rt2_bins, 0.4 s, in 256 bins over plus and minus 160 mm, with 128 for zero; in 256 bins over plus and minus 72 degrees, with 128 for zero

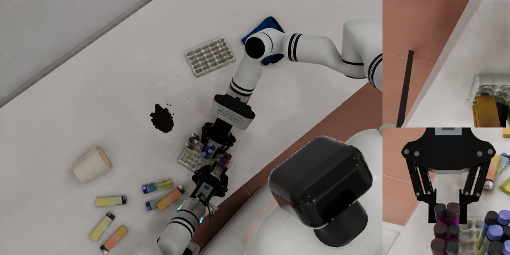R 262 -35 20, -16 63 -76, 97 25 0, 26. L 207 -5 67, 20 -79 -58, 97 25 0, 21. Camera 117 178 1203, 18 -18 -97, -70 -71 0

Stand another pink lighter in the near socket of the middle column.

0 128 128 128 128 128 128 146 129 127 123 128 128 128 255
